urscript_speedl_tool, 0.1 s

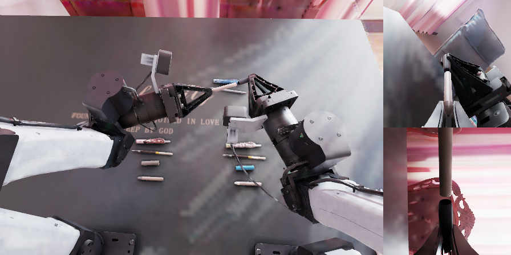R 117 382 280, -34 3 94, -1 -100 2, 9. L 13 380 255, 95 2 30, 21 -75 -63, 9. Camera 557, -3 91 42, 100 3 0

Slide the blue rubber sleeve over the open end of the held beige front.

speedl(in_tool([0.024, 0.000, -0.003, 0.00, 0.00, 0.00]), a=5) # right
rq_move(239) # right
speedl(in_tool([0.000, 0.000, 0.000, 0.00, 0.00, 0.00]), a=5) # left
rq_move(255) # left
